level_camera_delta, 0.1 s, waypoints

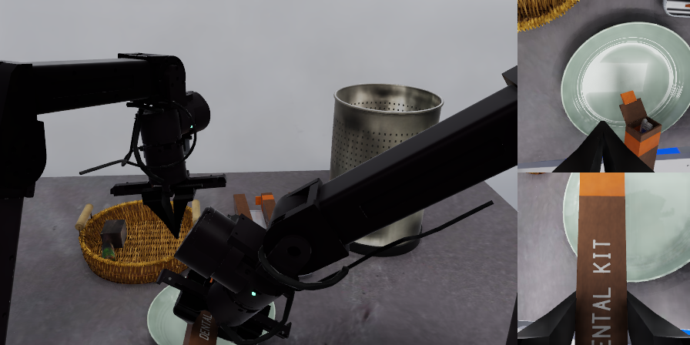R -72 440 473, -43 79 45, 87 49 -4, 35. L -128 393 626, 9 99 -11, 100 -9 2, 0. Camera 545, 0 42 91, 100 0 0

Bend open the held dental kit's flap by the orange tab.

R500500500499500499495 L498499500501501501500
